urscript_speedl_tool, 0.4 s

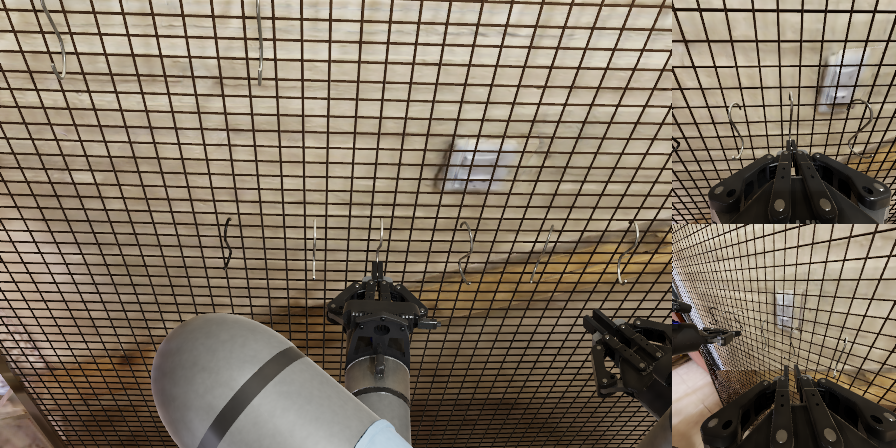R 352 1016 368, -48 41 78, 85 0 52, 12. L 87 1065 454, 5 36 93, 100 -1 -5, 4. Camera 2234, 3 90 44, 100 -3 0

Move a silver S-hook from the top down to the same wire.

speedl(in_tool([0.000, 0.000, 0.000, 0.00, 0.00, 0.00]), a=5) # right
rq_move(219) # right
speedl(in_tool([-0.015, 0.000, -0.003, 0.00, -0.30, -0.02]), a=5) # left
rq_move(254) # left
